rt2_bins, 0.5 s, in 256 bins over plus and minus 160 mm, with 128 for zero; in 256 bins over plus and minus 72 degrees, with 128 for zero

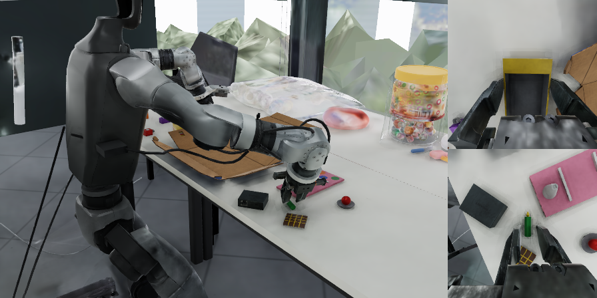R 248 -319 19, 14 43 -89, 95 -32 0, 25. L 373 190 22, 32 -10 -94, -29 -96 0, 70. Camera -351 -951 479, 52 77 -37, 83 -56 -1

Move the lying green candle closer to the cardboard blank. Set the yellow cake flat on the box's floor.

0 127 126 139 129 128 127 166 127 131 141 129 128 127 86
